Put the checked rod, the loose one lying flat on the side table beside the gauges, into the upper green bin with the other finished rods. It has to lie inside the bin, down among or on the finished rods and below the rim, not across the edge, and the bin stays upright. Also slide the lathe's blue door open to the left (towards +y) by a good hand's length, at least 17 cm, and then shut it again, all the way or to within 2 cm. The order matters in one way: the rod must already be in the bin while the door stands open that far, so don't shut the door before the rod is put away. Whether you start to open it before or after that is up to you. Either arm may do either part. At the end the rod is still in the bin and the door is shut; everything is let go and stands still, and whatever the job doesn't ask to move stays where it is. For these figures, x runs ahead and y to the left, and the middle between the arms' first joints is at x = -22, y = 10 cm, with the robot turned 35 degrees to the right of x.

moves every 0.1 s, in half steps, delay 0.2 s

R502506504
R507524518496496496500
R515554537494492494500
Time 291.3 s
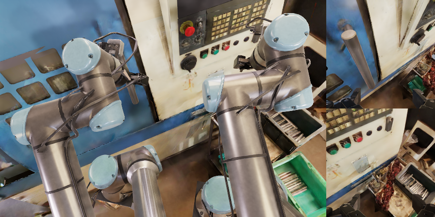C558 R560651378511589545598498479087 L455648371511588547598499479088

R526592558487486491500
R539634575483480487500
R556676584477474486500
R574718583473468484500
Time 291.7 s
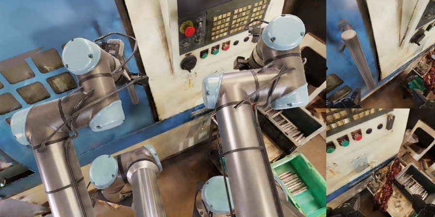C558 R561656381512590543598496482087 L455648371511588547598499479088

R562680562477474488500
R574710549475470488500
R586738528473466488500
R569696517477472492500
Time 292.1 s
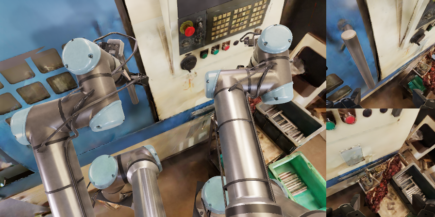C558 R568679391513593535599488494087 L455648371511588547598499479088

R582730494475468492500
R588756466472464494500
R572708465478470496500
R576736435474466496500
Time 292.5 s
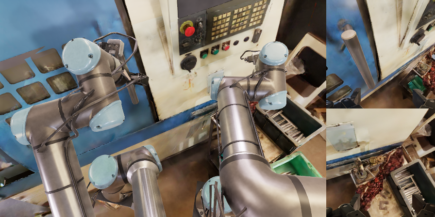C558 R578705394513595527598484508087 L455648371511588547598499479088

R573750403474462498500
R556700414478470500500
R554714384476466502500
R544716359476464506500
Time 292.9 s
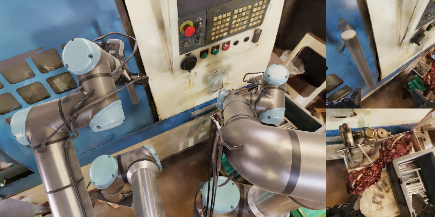C558 R587733387512598518596484524087 L455648371511588547598499479088

R532668382482470505500
R524672360480468507500
R513664347483468509500
R502660331483466509500
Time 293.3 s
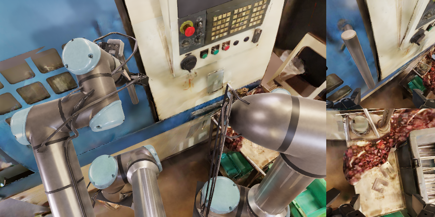C558 R593758373509599511592488538087 L455648371511588547598499479088

R492648328483466511500
R485624341485470511500
R483596365489474509500
R483568399492482507500
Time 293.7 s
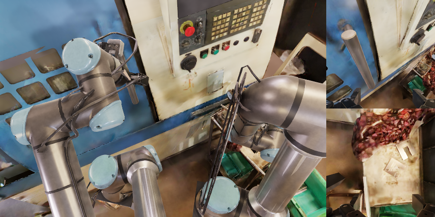C558 R594777354504600504586495551087 L455648371511588547598499479088

R487542435496488504500
R491524463498494502500
R497512480
R497506492
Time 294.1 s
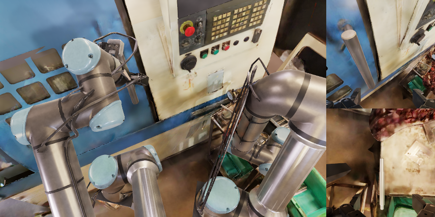C558 R592786341501600500581499559087 L455648371511588547598499479088

R500502496
hold
hold
hold
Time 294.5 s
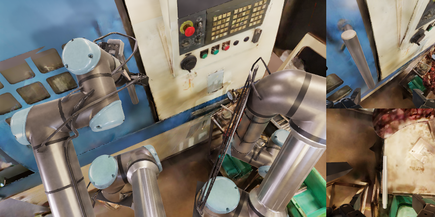C558 R592787339500600500581500559087 L455648371511588547598499479088

R498508502500500500460 L496500506498494500500
R498516504500500500460 L493500513496486500500
R497526508500500500460 L488502523492476501500
R495534510 L484502533488466499500
R497534512500500500460 L484502533488466499500
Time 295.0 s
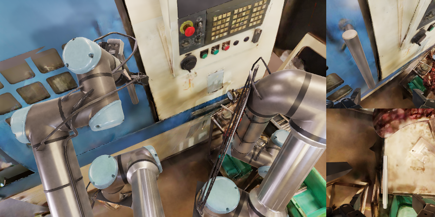C558 R591788339500600500581500559081 L454649372510588546598499481088

R495534512500500500473 L483502537488462499500
R497536512500502500487 L483502539488460501500
R497532512500502500487 L482502535488462501500
R497530512500502500495 L483502537488460501500
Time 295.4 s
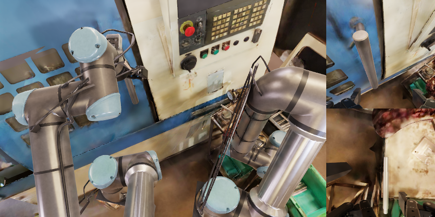C558 R591792340500600500581500559043 L452649376504590543600498495088

R497526510 L481502539486460499500
R499522508 L483500537488462499500
R499520508 L483500539486458499500
R498520506 L483502539484454499500
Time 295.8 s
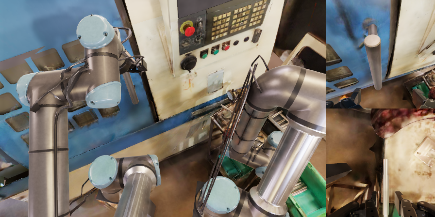C558 R590796341500600499581500559034 L450649380498592538599498512088

R498520506 L481502539486458501468
R500520506 L481502539488464501468
R500518506 L482502535490472501468
R500516504 L484500533494482500490
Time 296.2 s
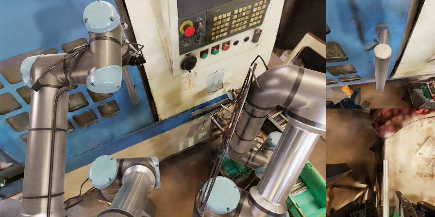C558 R590798342500600499581500559034 L448649385492595532596499529088

R500512504 L486500531496490500477
R500510504 L488500529498494500492
R500508504 L488500529
R500508504 L488500527
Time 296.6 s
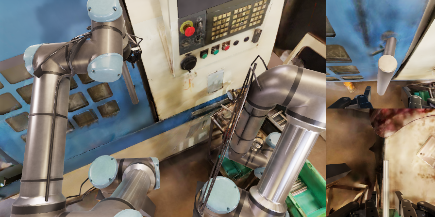C558 R590800342500600499581500559034 L446649389489595528593500538056

R500508504 L490500525
R500506504 L492500523
R500506504 L493500517
R500504502 L493500517
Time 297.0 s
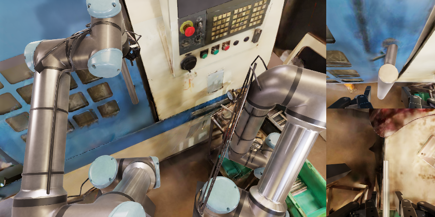C558 R590801342500600499581500559034 L445650392489596527592500539056

R500504502 L493500515
R500504502 L495500514
R500504502 L495498512
R500504504 L495498512
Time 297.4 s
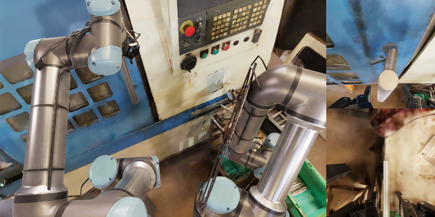C558 R590801342500600499581500559034 L444650394489596527592500539056

R500504504 L495498512
R500504504 L495500510
R500504504 L497500510
R500504502 L497500510
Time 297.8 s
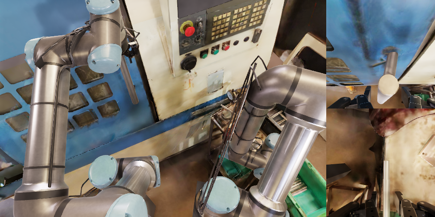C558 R590802342500600499581500559034 L443649395489596527592500539056

R500504502 L497500508
R500502502 L497500508
R500502504 L497500508
R502502504 L497498508
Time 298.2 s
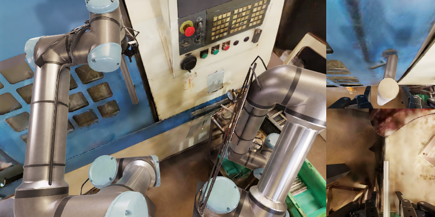C558 R590802342500600499581500559034 L443650396489596527592500539056

R502502504 L497498510
R500504504 L497498510
R500504502 L497500508
R500502502500500500466 L496500506500500500460
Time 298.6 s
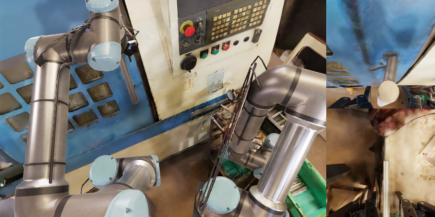C558 R590802342500600500581500559034 L443649397489596527592500539056

R500502502500500500466 L498500504500500500460
R500500502500500500466 L498498504500500500460
hold
R500500502500500500478 L500498502500500500460
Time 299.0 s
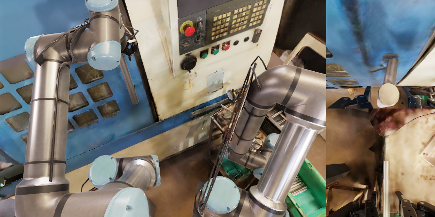C558 R590803342500600499581500559028 L442650398489596527592500539051

R500500502500500500487 L500500502500500500470
R500500502500500500487 L500500502500500500471
R500500502500500500487 L500500502500500500471
R500480502500496500490 L500500502500500500471
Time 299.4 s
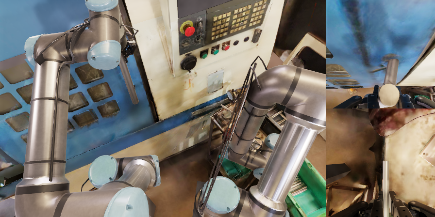C558 R590803342500600499581500559013 L442649398488596527592500539029

R500460502500494500490
R502422502502488500490
R502388500500482500490
R516380493500472500490
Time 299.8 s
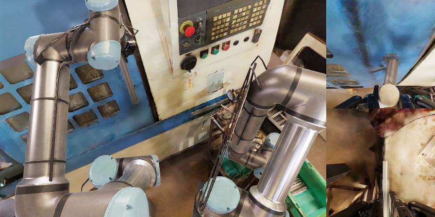C558 R590801342500600499580500559013 L442649398488596527592500539029

R527382486500464500490
R544398475500454500490
R558414468500448500490
R566426465500444500490
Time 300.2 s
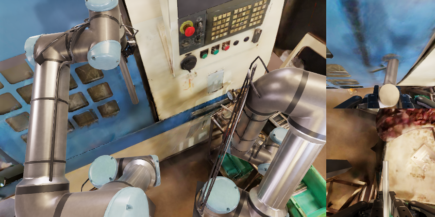C558 R592788342500600499574500567013 L442649398488596527592500539029

R572434465502442500490
R566444469502450500490
R556454474502456500490
R541468483500470500490
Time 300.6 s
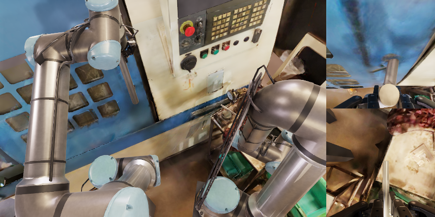C558 R599778338500600499557501582013 L442649398488596527592500539029

R525478490500480500490
R516488495500490500490
R508492497
R506496500
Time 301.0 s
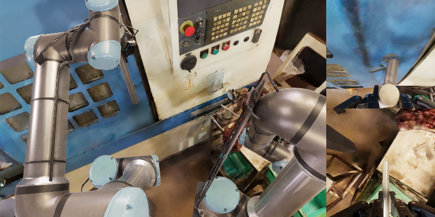C558 R604774335500600500544501590013 L442649398488596527592500539029

R504498502
R502498502
hold
R504498502500498500490
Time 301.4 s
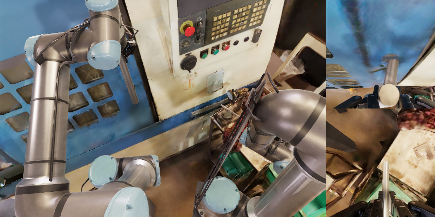C558 R605774335499600500543501590013 L442649398488596527592500539029

R510500499500494500490
R520502497500486500490
R534504494500476500490
R545508489500468500490
R559510484500458500490
R569514479500452500490
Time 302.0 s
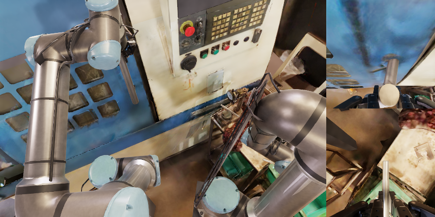C558 R607774334499600500538501592013 L442649398488596527592500539029

R576516473500446500490
R584518468500442500490
R588520462500438500490
R589520458500436500490
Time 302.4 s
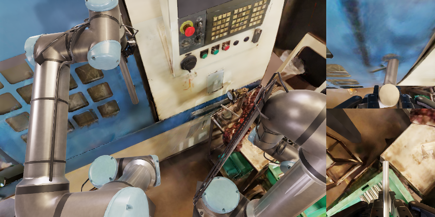C558 R614775332499600499520501598013 L442649398488596527592500539029

R589520454500436500490
R585520452500438498490
R579520450500442498490
R573518453500448500490
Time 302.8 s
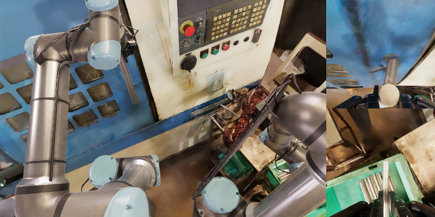C558 R624777327499600499494501600013 L442649398488596527592500539029

R563518458500454500490
R552514464500464500490
R538510473500474500490
R525506482500482500490
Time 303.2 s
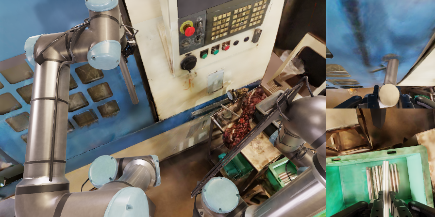C558 R633780322500600499472500596013 L442649398488596527592500539029

R515504489500490500490
R508502493
R504502498
hold
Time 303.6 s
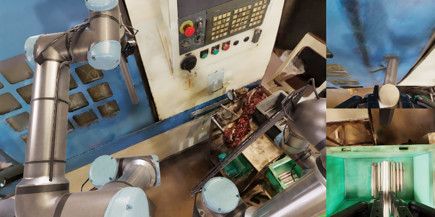C558 R637781319500600499463500593013 L442649398488596527592500539029

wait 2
R502512500 L490500497
R500524500 L479500493
R498534500 L469500488
R498534500 L467500488
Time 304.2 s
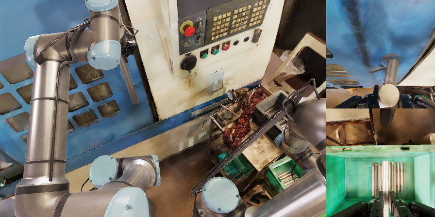C558 R637781319500600499463500593013 L442649398489596527592500539029

R498538500 L463500487
R498540500 L463500487
R498544500 L461500485
R498546500 L457500483
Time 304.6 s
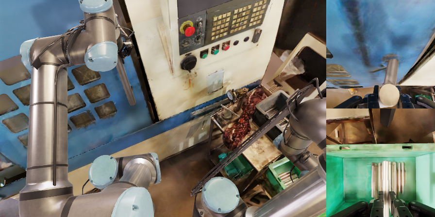C558 R637785319500600499463500593013 L439649396489596527592500539029

R498548500 L455500483
R498548500 L455500483
R500544502 L459500485
R500544502 L459500485
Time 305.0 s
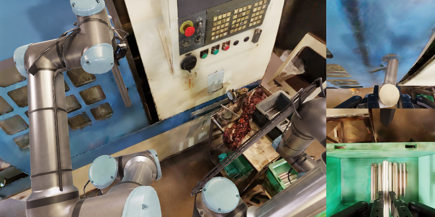C558 R636791319500600499463500593013 L434649394489596527592500539029

R500544502 L459500485
R500546502 L457500485
R500548502 L455500483
R500548502 L455500483
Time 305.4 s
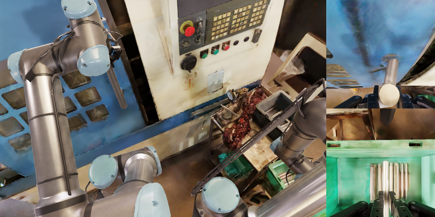C558 R636796319500600499463500593013 L429649392489596527592500539029

R500550500 L453500483
R500550500 L453500483
R500538500 L463500487
R500538500 L463500487
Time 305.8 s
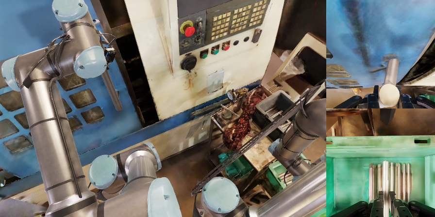C558 R636802319500600499463500593013 L424649390489596527592500539029

R500538502 L461500487
R502540502 L459500485
R502544502 L455500483
R502544502 L453500483
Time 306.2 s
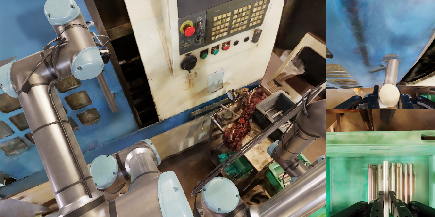C558 R636807319500600499463500593013 L420649388489596527592500539029

R500546500 L453500483
R500544500 L455500483
R500538500 L455500483
R500532500 L457500485
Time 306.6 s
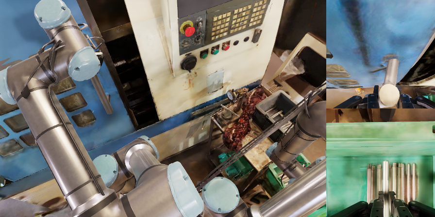C558 R636812319500600499463500593013 L415649386489596527592500539029

R500526500 L459500485
R500522500 L461500487
R500520502 L463500489
R500518502 L467500488
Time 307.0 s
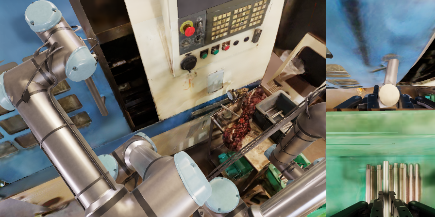C558 R636816319500600499463500593013 L410649384489596527592500539029

R500516502 L469500490
R500514500 L471500492
R500512500 L475500492
R500510500 L477500494
